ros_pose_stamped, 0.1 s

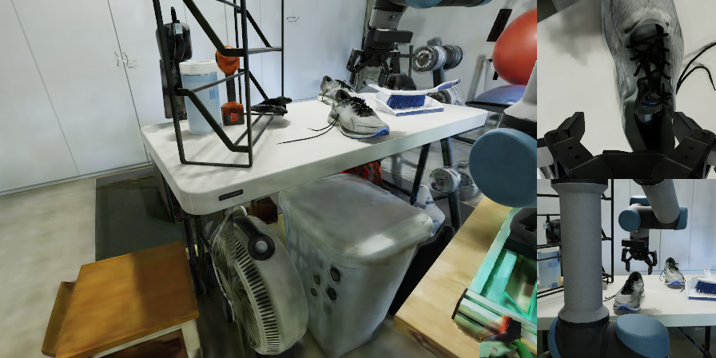R 512 -146 138, 19 -6 -98, 56 83 6, 85. Camera 56 653 253, 68 -58 -44, -66 -75 -3
pose: {position: {x: 0.5116, y: -0.1465, z: 0.1382}, orientation: {x: 0.295, y: 0.950, z: 0.002, w: 0.100}}
gripper: {position: 0.0846}

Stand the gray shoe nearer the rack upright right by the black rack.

pose: {position: {x: 0.5102, y: -0.1464, z: 0.1438}, orientation: {x: 0.295, y: 0.950, z: 0.001, w: 0.101}}
gripper: {position: 0.0847}
